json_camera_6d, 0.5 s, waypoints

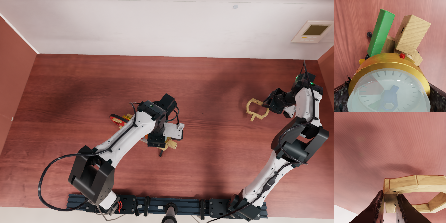R 465 -35 953, -26 12 96, -50 83 -24, 13. L -31 103 839, 7 41 91, -10 91 -40, 79. Camera 934, -1 -38 -93
{"right": {"position": [0.465, -0.035, 0.953], "rotation": [0.825, 0.543, 0.158, -0.501, 0.831, -0.241], "gripper": 0.013}, "left": {"position": [-0.031, 0.103, 0.839], "rotation": [0.992, 0.061, -0.108, -0.099, 0.911, -0.401], "gripper": 0.079}}

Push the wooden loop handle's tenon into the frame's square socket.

{"right": {"position": [0.436, -0.028, 0.906], "rotation": [0.978, 0.076, 0.192, -0.042, 0.984, -0.175], "gripper": 0.000}, "left": {"position": [-0.031, 0.103, 0.839], "rotation": [0.992, 0.060, -0.107, -0.098, 0.911, -0.401], "gripper": 0.037}}
